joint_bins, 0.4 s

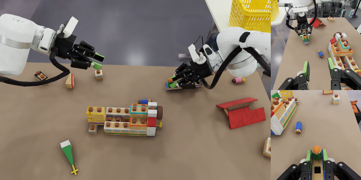R joints -23 46 33 -92 42 117 -120, 644 -163 43, -15 86 -50, 99 17 -1, 28. L joints 1 19 -7 -105 -69 105 114, 603 127 196, -7 -91 -40, -99 1 16, 45. Camera 12 -32 778, 62 3 -78, 4 -100 0

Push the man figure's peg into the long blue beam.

123 123 127 129 127 120 130 84 128 128 128 128 128 128 128 128
